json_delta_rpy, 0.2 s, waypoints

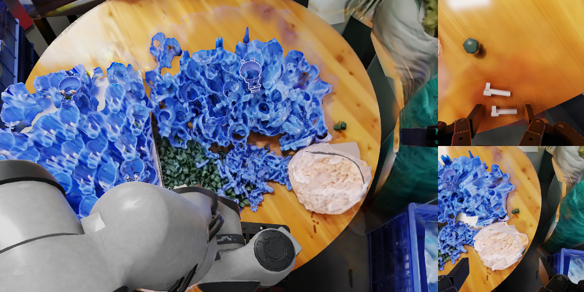R 353 -360 410, 48 2 -88, 0 -100 -2, 88. L 173 -75 13, -1 0 -100, -12 -99 0, 58. Camera 73 18 965, 44 -2 -90, -4 -100 0

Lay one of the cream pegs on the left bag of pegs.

{"left": {"position": {"x": -0.1, "y": 0.0, "z": 0.2}, "rotation": {"roll": 0.1, "pitch": 0.1, "yaw": 0.0}, "grip": 0.06}}
